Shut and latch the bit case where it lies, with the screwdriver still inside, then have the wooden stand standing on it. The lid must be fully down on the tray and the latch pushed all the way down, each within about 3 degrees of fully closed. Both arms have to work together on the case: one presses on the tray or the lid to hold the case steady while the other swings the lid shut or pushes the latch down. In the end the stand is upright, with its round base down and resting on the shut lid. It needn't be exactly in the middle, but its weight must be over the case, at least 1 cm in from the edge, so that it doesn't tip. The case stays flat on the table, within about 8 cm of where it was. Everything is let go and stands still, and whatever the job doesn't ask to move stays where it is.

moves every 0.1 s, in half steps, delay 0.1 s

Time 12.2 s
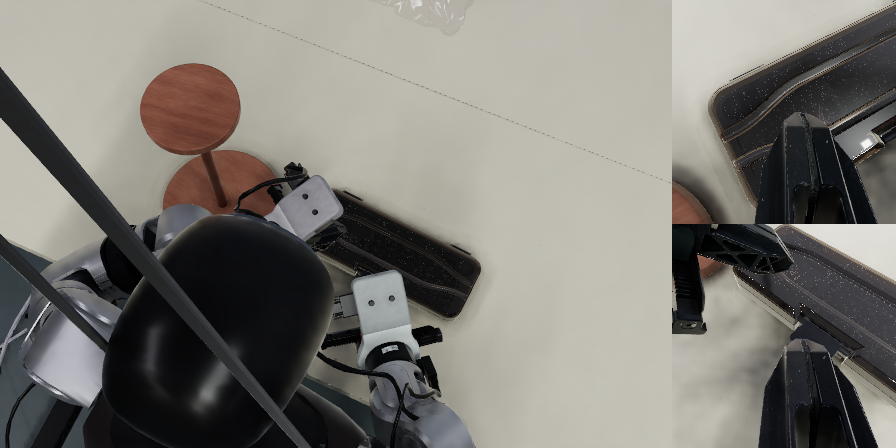C569 R509722316479557580597502524000e536706243 L505729334569563537549497413000e434705311

L485522496496500511500
R504510507 L481530494496500511500
R506520513 L476538492496500511500
R509528513 L477536494496500511500
R510528511 L478532495497500513500
R506528508 L477532494495500513500
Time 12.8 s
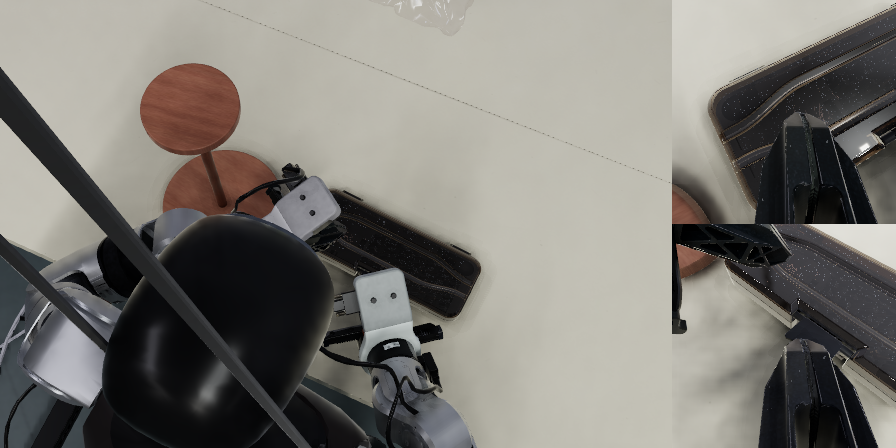C569 R510727317479557579597503524000e537706243 L506729334570561537549497413000e433705310

R504526505 L477532494495500513500
R504520503e510492497 L477532494496500515500
R506514504e512492501 L477532494495500516500
R506510508 L477532494495500516500
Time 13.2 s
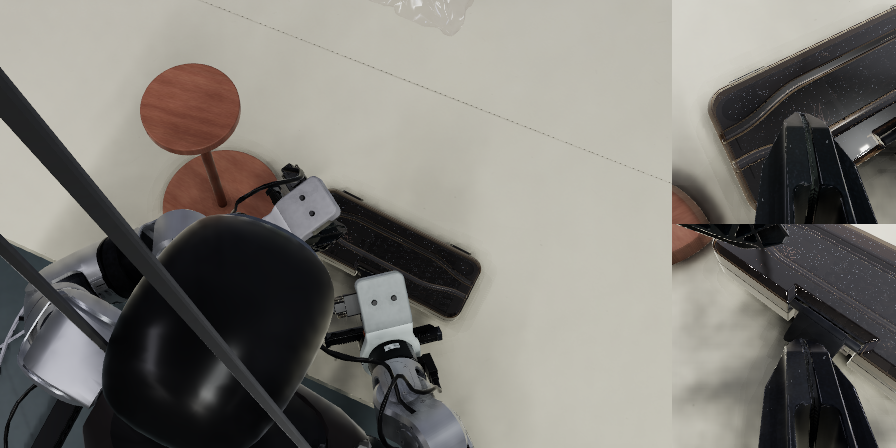C569 R510731318479557579597502524000e538705243 L506729334570560537549496413000e433705310

R504506509 L477532494495500516500
R506504513 L477532494495500516500
R509500513 L477532494495500516500
R508498512 L477534494495500516500
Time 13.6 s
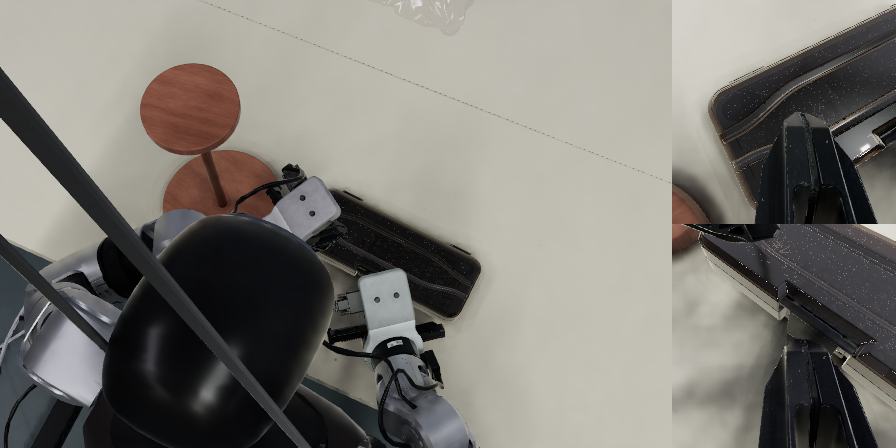C569 R511732319479557579597502524000e539705244 L506729334570561537549497413000e433705310

R506496508 L477534494495500516500
R505496506 L477532494494500514500
R505494506 L477532494495500513500
R507494505 L477532494495500513500
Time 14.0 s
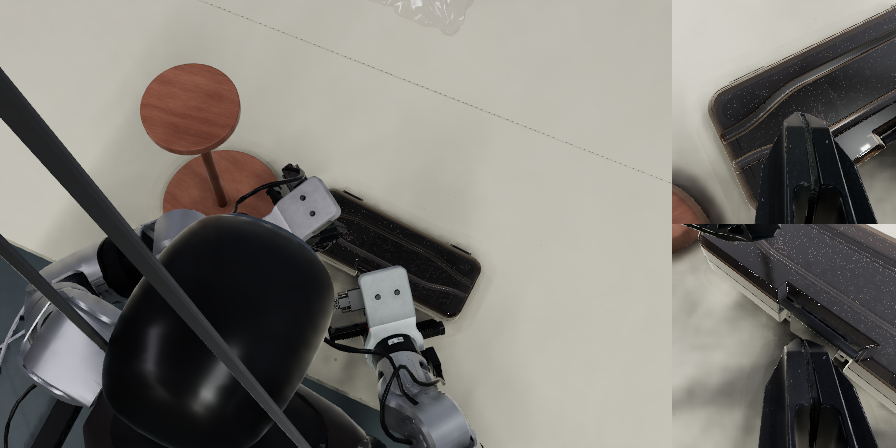C569 R511732319478558579597503525000e539705244 L506729334570561537549497413000e433705310

R507494505 L477532494495500516500
R505494506 L477532494495500516500
R505496506 L477532494495500516500
R504496505 L477534494494500514500
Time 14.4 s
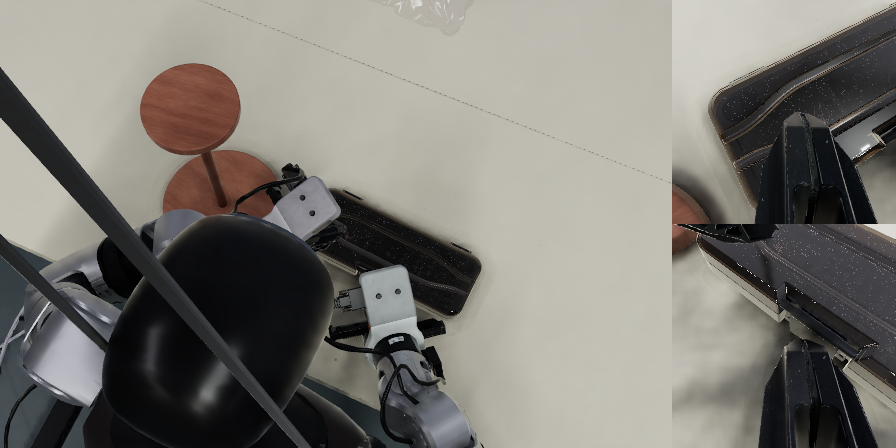C569 R511732320478557579597503524000e539705244 L506729335570560538549497413000e433705310

R504496503 L477532494494500514500
R504496503 L477532494495500516500
L476534492495500516500
L476534492495502516500
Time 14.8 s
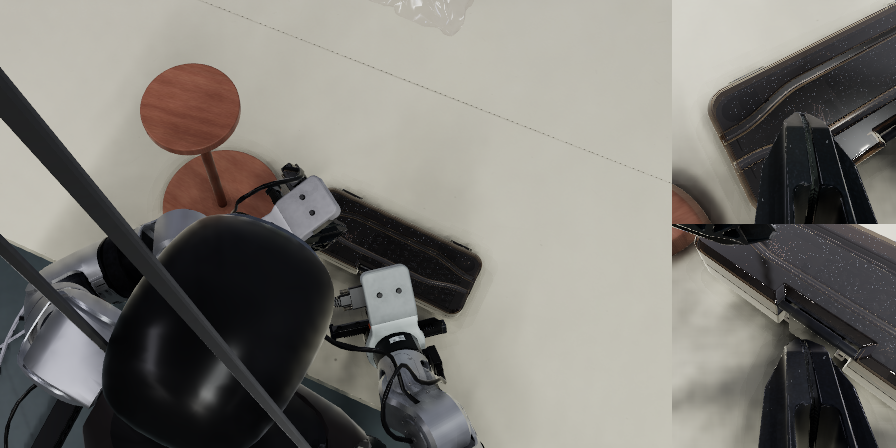C569 R512732320479557579597503524000e539705244 L506729335570560538550497413000e433705310

L476532492494502514500
L477532494494500514500
L477532494495500516500
L476534492495500516500
R501480479 L479498488497502508500
R499460458 L480462487499504503500
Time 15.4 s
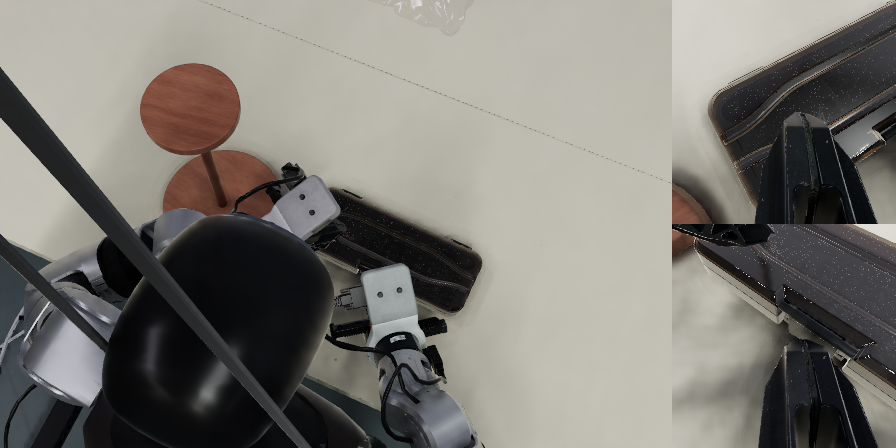C569 R513731320480556580597501523000e539704243 L505729334569561538549498413000e432704310

R519458448496504502500 L473460473498514496500
R536470447493508504500 L474460470503520487500
R548480457495512503500 L477474471503522487500
R549482460495512504500 L482478473505524487500
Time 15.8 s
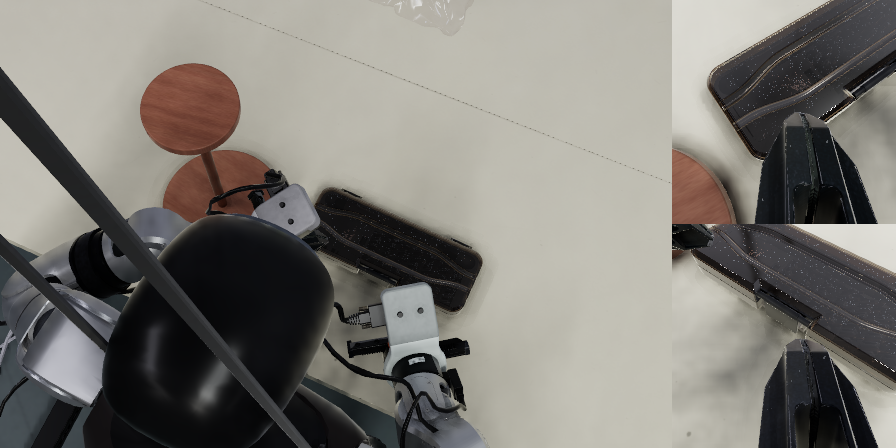C569 R520724312487557581599499516000e541698235 L499725328574561529539496408000e426701308

R556480464495514504500e518440451 L479486475505524487500
R558482465495514504500e518434455 L476492474505524487500
R558482465496516506500 L479490475506524486500
R563482465498518505500 L479488475508526485500
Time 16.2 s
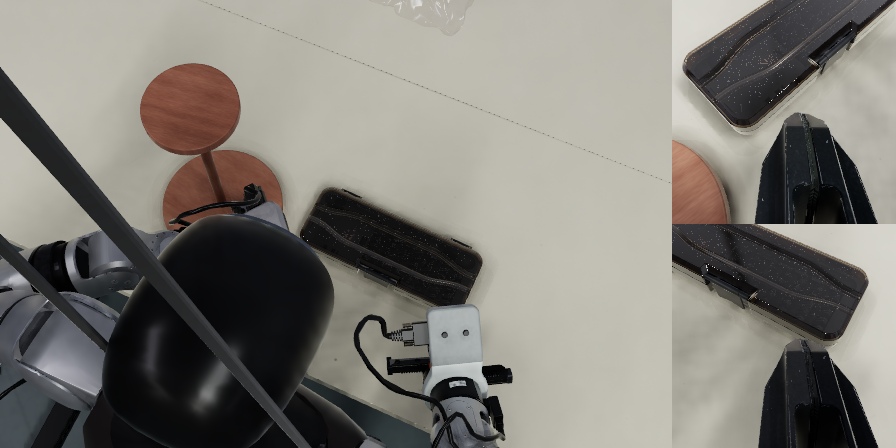C569 R531720305494558581600500507000e543688227 L494724322581556517525493403000e415694304

R566484467497518504500 L477488476509526487500e458446478
R544490481497510504500 L462486472509530487514e455430473
R520498490497504504500 L447486468508534485508
R504506494495502504500 L462486481507524488500
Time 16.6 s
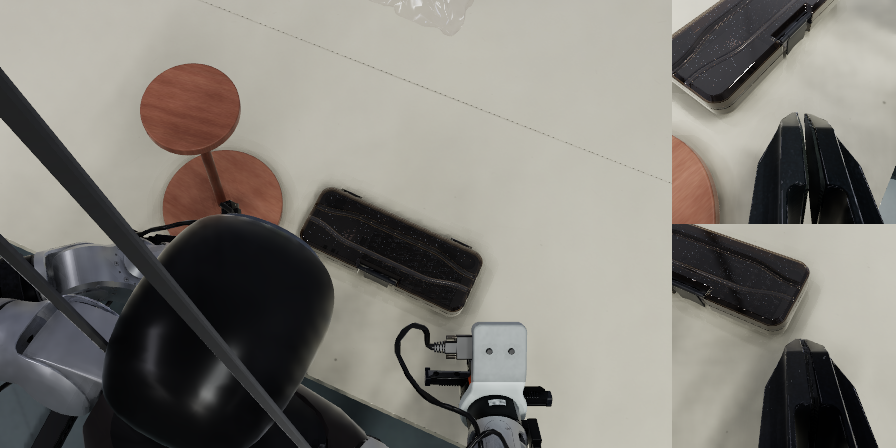C569 R539717302500557582600500500000e543681222 L487724315586551502507492401008e408684298

R500512491494502505500e507482501 L459476507512510492514
R497514490494500505500e509480500 L443476519509498500516
R497514490494502505500 L429478524506494504509
R498512492495502504500 L441468547507488501521
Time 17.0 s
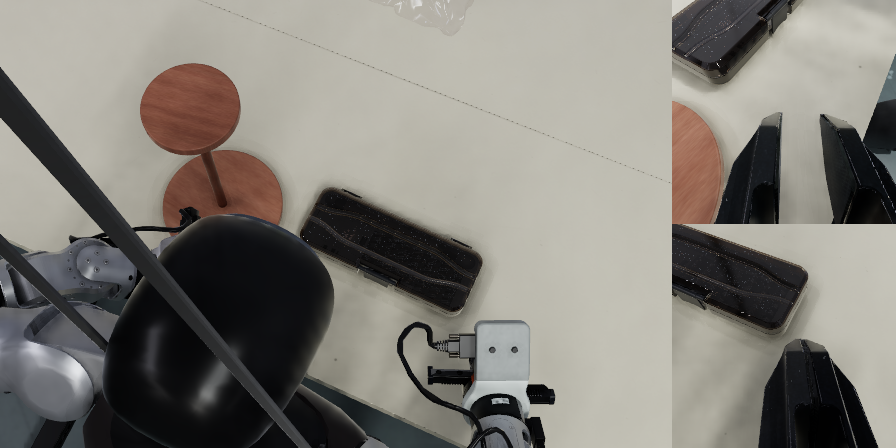C569 R539717302500558581600501500000e544679222 L477722315586550502505495400021e404674292

R499508494 L443466561507482501520
R500506496 L444470563505478502510
L444472568505480497517
Re511484504 L448474570505484491516
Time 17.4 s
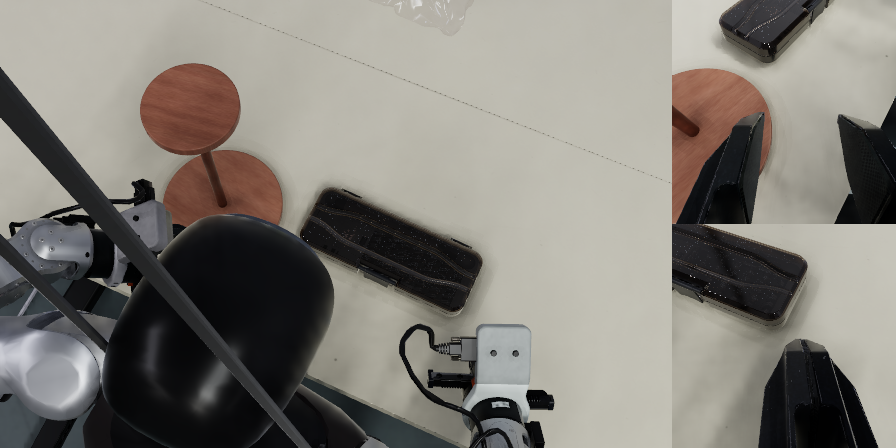C569 R539718301500559581600502499000e544679222 L467717324586550512515498401047e403669287

Re512482505 L449476568505486488509
L463484547503490492500
L468486540503492492514
L472488538502496490514
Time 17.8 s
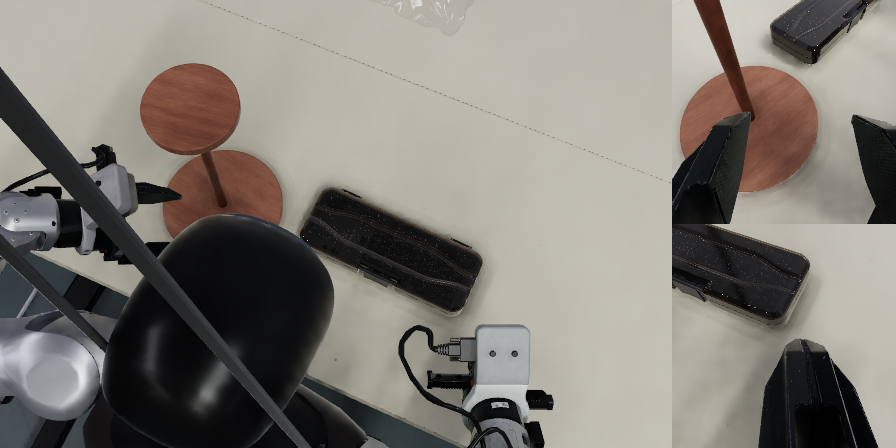C569 R539718301499559581600502500000e545677222 L461714333588544517520498402062e403670287

L472488538504496489507
L475494530500496491500
L478494524501496493500
Re510486506 L482494522502496495500
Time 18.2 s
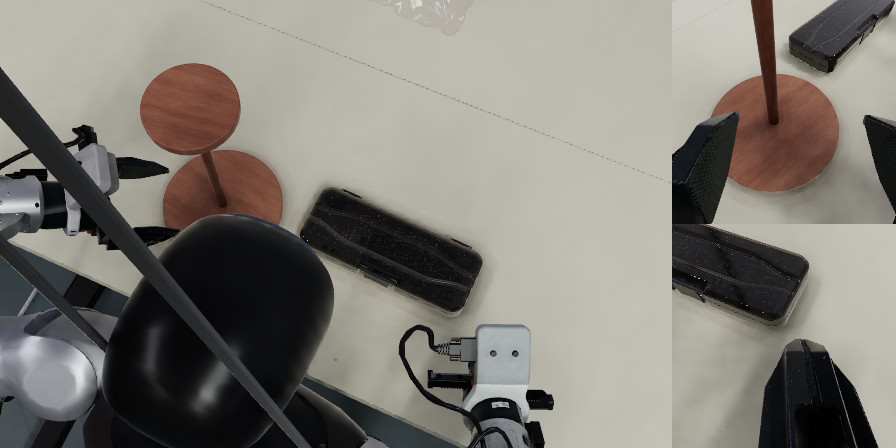C569 R539718301499559581600502499000e545677222 L459712338591538518520498402069e403673289

Re510484506 L483494520502496495500
L483494520500496496500
L483494520500496496500
L485494519
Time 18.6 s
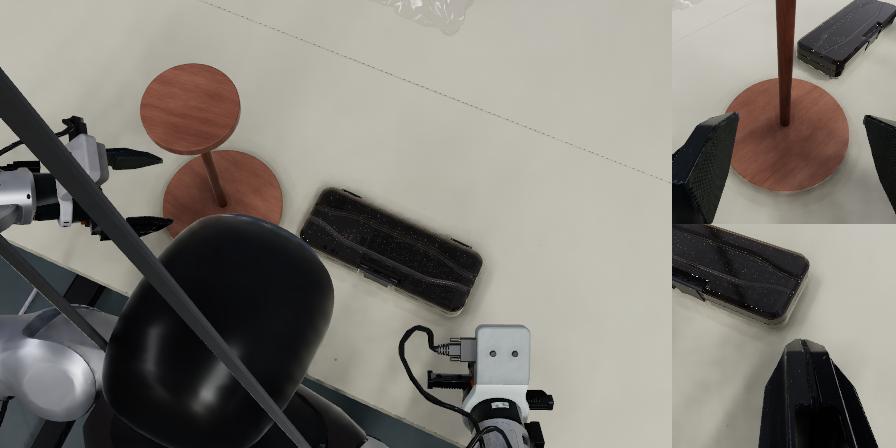C569 R539718301499559581600502499000e546675223 L457712340592535518521498402069e403674290

L486496513
L489496510
L493496508
L495496507
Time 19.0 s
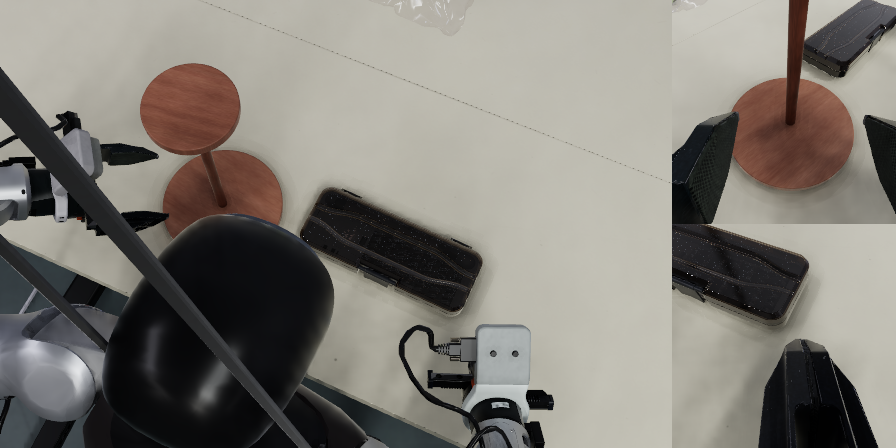C569 R539718301499559581600502499000e546675223 L456712341592534519521497402069e403675290

L495496507
L494496505
L494496505
L495496504
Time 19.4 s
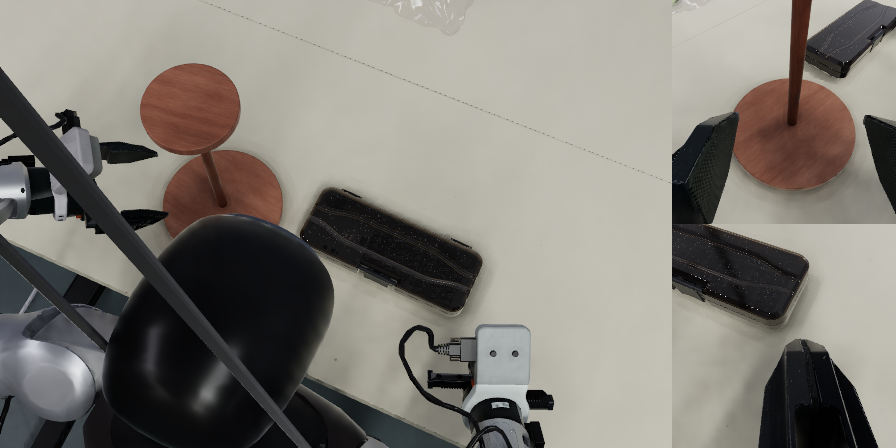C569 R539718301499559581600502499000e546675223 L456711342592534519521498402069e403674290

hold
hold
hold
hold
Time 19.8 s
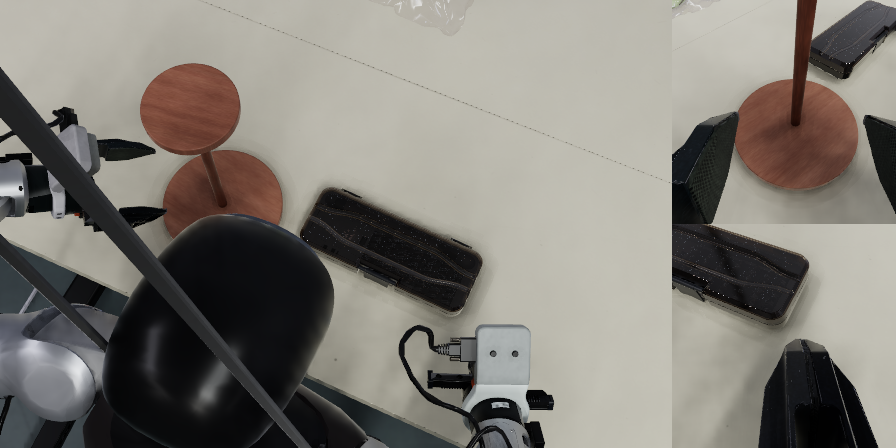C569 R539718301499559581600502499000e546675223 L456711342592534520522498402069e404675291

L527512505501500497491
L555524508501500497491
L555528504498500501495
L551528499495500504486
L555522502495500504487
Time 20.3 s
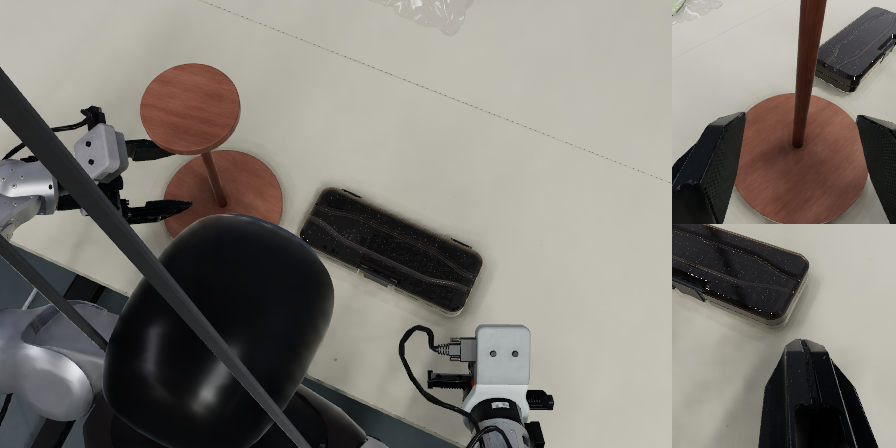C569 R539718301499559581600502499000e546675223 L464714344592533521523499403055e405678295

L557514503496502502481
L552514501496502502487
L530512498497502504460
L513510496497502504462
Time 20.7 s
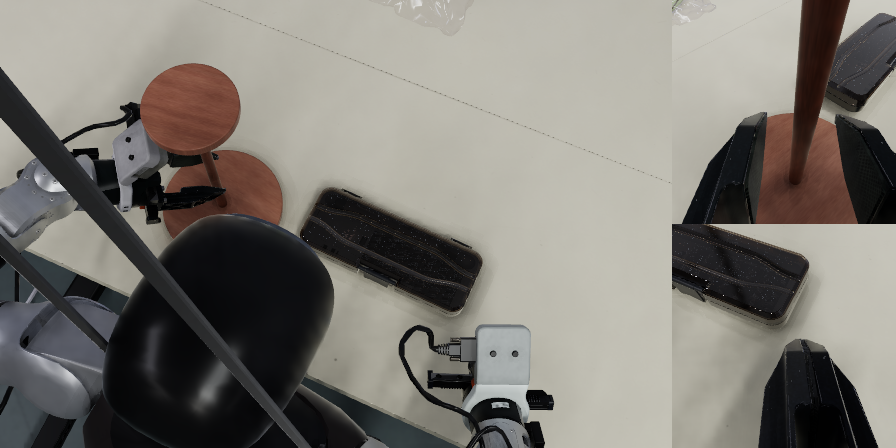C569 R539718301499559581600502499000e546675223 L473714346592533520522498403023e406680299

L504508494499502503477
L503504496499502503489
L503504496499502503489
L503504496499502503489
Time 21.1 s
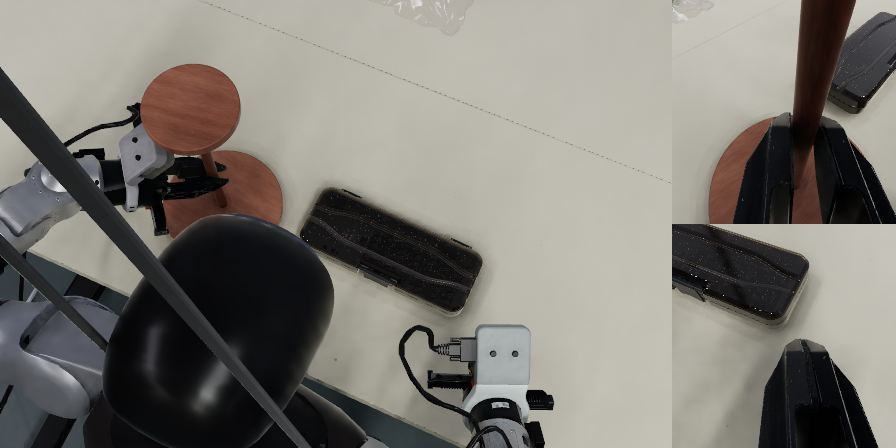C569 R539718301499559581600502499000e546675223 L473715346592533520522498403011e406679299

L505474496
L506444495
L510416497
L518396505505500491490
